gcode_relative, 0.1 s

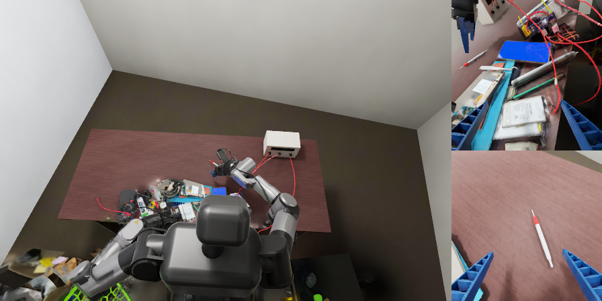R 522 18 78, 41 47 -78, 65 -75 -12, 101. L 237 173 87, 47 -73 -50, -88 -36 -30, 101. Camera -124 -33 1399, 50 1 -87, 6 -100 2

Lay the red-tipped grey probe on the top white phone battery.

T1 G91 G1 X8.9 Y-1.2 Z-7.0 A-1.7 B-1.3 C-0.4 S101.0
